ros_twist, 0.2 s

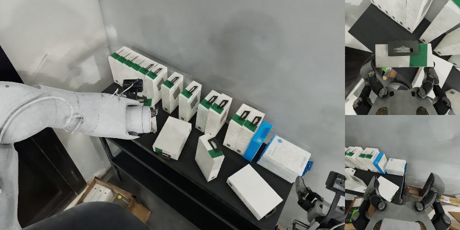R 557 -238 248, 95 14 -29, 15 -99 -1, 120. L 556 376 120, 56 44 -70, 62 -79 0, 108. Camera 163 -51 812, 51 36 -78, 58 -82 0

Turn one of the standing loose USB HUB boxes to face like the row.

right_twist: {linear: {x: 0.000, y: 0.000, z: 0.000}, angular: {x: 0.00, y: 0.00, z: 0.00}}
right_gripper: {position: 0.120}
left_twist: {linear: {x: -0.003, y: 0.002, z: 0.019}, angular: {x: 0.01, y: 0.01, z: -0.17}}
left_gripper: {position: 0.084}
